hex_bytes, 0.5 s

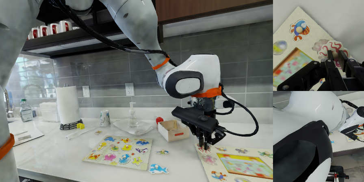R 248 276 410, 10 98 16, -49 -9 87, 13. Camera 352, -1 11 99, 100 7 0

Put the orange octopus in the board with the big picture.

7E17A58D57FF7F2843FFD
